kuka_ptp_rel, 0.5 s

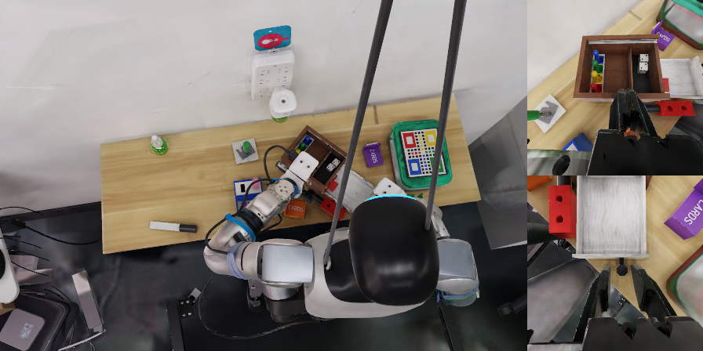R joints 6 -23 18 -8 -19 38 43, 186 -121 26, 31 43 -85, 79 -61 -2, 25. L joints -15 42 -42 -13 -39 33 6, 254 70 86, 56 -46 -69, -63 -78 0, 0. Camera -71 178 1220, 27 0 -96, 0 -100 0

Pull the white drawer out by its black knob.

R: PTP_REL {A1 -0.19, A2 -0.05, A3 0.03, A4 0.08, A5 0.32, A6 0.19, A7 0.43}
R: GRIP(28.5)
L: PTP_REL {A1 -0.07, A2 -0.05, A3 -0.02, A4 0.18, A5 0.04, A6 -0.07, A7 -0.08}
